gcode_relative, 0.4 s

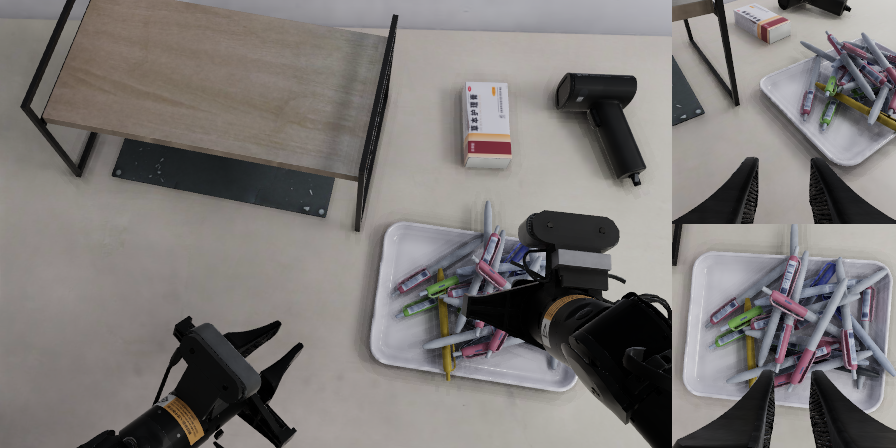R 277 -186 194, 41 6 -91, -3 -100 -8, 20. L 233 68 135, 66 -61 -43, -68 -74 0, 27. Camera 81 0 877, 37 2 -93, 5 -100 0

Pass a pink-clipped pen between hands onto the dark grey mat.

T1 G91 G1 X2.6 Y5.7 Z-5.6 A-1.6 B1.5 C-0.3 S19.7
T2 G91 G1 X-5.0 Y-8.7 Z-9.7 A0.5 B0.4 C-1.5 S27.0
